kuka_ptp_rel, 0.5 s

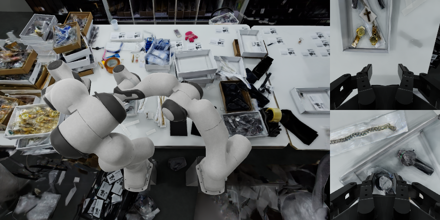R joints 42 52 12 -77 -10 127 128, 467 338 43, -3 0 -100, -88 47 3, 35. L joints 21 -9 23 -139 4 131 78, 340 555 220, 0 0 -100, -99 -14 0, 50. Camera -164 43 1113, 45 2 -89, 3 -100 -1

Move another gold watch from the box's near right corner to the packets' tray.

R: PTP_REL {A1 -0.07, A2 -0.15, A3 0.12, A4 -0.24, A5 -0.41, A6 0.15, A7 0.18}
R: GRIP(49.4)
